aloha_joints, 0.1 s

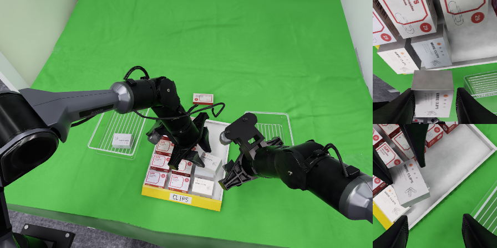R joints 34 82 -41 7 26 -19, 258 -118 142, 34 33 -88, 72 -69 2, 50. L joints -35 119 -82 -39 54 -86, 275 -38 99, -21 -49 -85, 94 -34 -3, 37. Camera 12 -38 689, 51 8 -85, 15 -99 0
[-0.609, 2.081, -1.423, -0.678, 0.949, -1.500, 0.38, 0.597, 1.423, -0.715, 0.123, 0.450, -0.329, 0.50]

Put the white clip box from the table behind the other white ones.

[-0.625, 2.101, -1.458, -0.587, 0.908, -1.653, 0.27, 0.496, 1.463, -0.746, 0.062, 0.487, -0.191, 0.50]
